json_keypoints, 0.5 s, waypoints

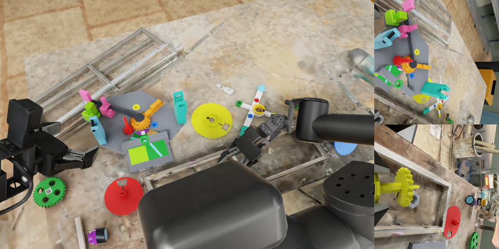R 277 -187 67, -18 81 -56, 97 25 6, 42. L 376 160 327, 50 -65 -57, -80 -61 -1, 106. Camera 12 44 877, 48 -18 -86, -35 -94 0
{"right": {"points": [298.1, -284.2, 134.2, 246.9, -195.3, 64.8, 306.4, -179.6, 68.4]}, "left": {"points": [316.3, 238.2, 396.2, 325.9, 122.1, 326.9, 426.4, 198.7, 327.6]}}

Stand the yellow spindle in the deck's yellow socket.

{"right": {"points": [321.8, -207.6, 271.4, 304.8, -139.2, 173.8, 319.8, -128.2, 180.9]}, "left": {"points": [316.3, 238.3, 396.0, 325.7, 122.1, 326.6, 426.4, 198.8, 327.4]}}
